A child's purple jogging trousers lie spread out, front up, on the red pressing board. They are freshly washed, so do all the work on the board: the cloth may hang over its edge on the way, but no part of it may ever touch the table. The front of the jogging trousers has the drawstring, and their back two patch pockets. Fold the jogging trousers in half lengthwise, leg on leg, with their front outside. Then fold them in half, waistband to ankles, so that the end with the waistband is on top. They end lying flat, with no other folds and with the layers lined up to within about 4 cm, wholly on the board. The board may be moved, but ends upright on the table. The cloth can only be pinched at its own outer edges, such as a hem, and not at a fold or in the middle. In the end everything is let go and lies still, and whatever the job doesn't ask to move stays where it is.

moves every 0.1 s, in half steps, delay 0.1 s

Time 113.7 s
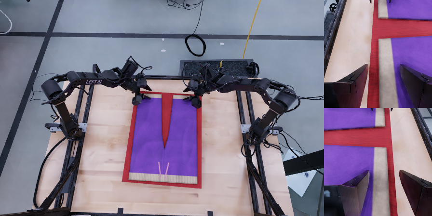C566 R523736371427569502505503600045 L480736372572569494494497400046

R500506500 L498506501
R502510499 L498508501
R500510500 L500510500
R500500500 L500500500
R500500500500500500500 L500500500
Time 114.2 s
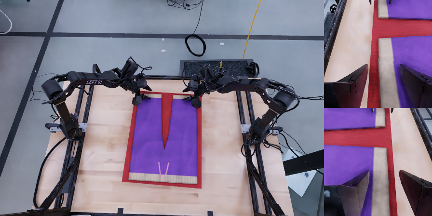C566 R523736371426568502504502600045 L480736372573568494494498400046

hold
hold
R500504500500500500485 L500502500502500499485
R502506499500500500485 L498506501500500500485
R502506499499500498478 L500506500500500500478
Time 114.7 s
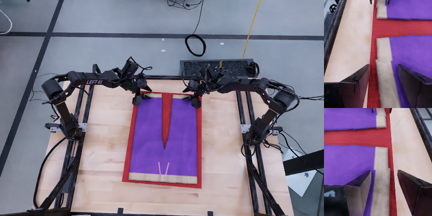C566 R523736371426567502504502600030 L480736372573568494493498400031

R502504499499500498485 L500502500500500500485
R501504502500500500472 L499504498500500500472
R502504499500500500479 L499506498498500501479
R502504499499500498487 L496506498498500501488
R502504499499500498487 L497504499501500502488
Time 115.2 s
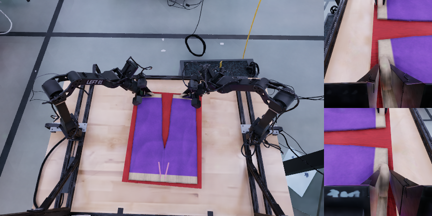C566 R523736371426567502504502600013 L481736373574567494493498400013

R500502500500500500487 L499504498501500502488
R501504502 L499504498
L497504499
L499504498
L497504499
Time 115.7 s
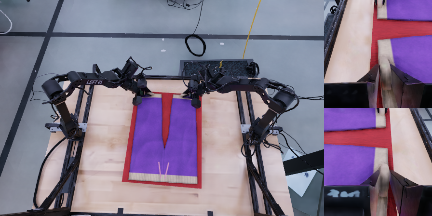C566 R523736371426567502504502600013 L481736373574568494493499400013

hold
R502504499
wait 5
R500464490516502499490 L498464490514500500490
R500424478532502497490 L496426483530500498490
R497400471541502496490 L495400479540500499490
R494396470541502496490 L494396477541500496490
R494396467542502498490 L495398472541500496490
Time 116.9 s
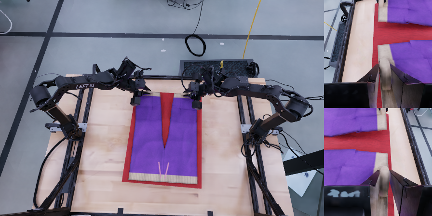C566 R522720366429568519505478597013 L479720369573568510493522403012

R496396466542502498490 L497400471539498497490
R497398461540502499490 L498398465542500498490
R499396460540500499490 L497396461541500496490
R497398453540500499490 L497396453541500496490
R495396450540500499490 L496396449541500496490
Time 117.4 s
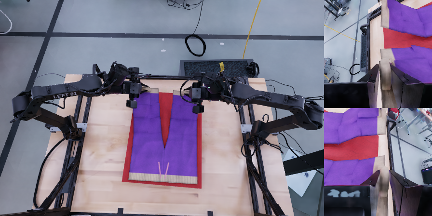C566 R521695356431559542502444583013 L479695360574558532493555417012

R496396445540500499490 L496396445541500496490
R497396439540500499490 L497396439541500496490
R496400435540500499490 L495400433538500495490
R495404430538500498490 L494404431537500497490
R495410430536500499490 L494408429535500495490
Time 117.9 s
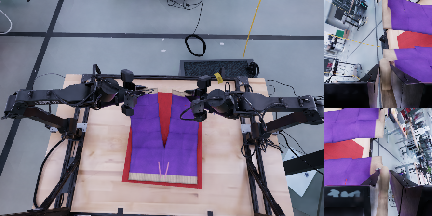C566 R519670340431542559500418558013 L479670344576542549493581442012

R495410430534500500490 L495410430535500495490
R496416435532500500490 L496416435532500497490
R497420439530500498490 L494420439530500498490
R497428451529500499490 L493428449528500498490
R498436455524500500490 L496436456525500497490
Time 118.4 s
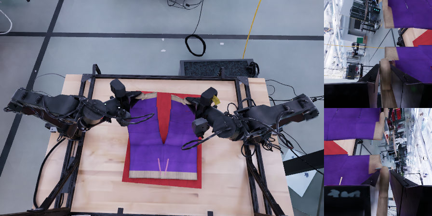C566 R517650323430524568498405532013 L478650327577525558494594467012

R498442472522500500490 L499440474522500497490
R499444484520500501490 L499444484520500498490
R501448497519500499490 L499448496518500497490
R500450500517500500490 L498452501518500497490
R501456504513500501490 L501456504515500497490
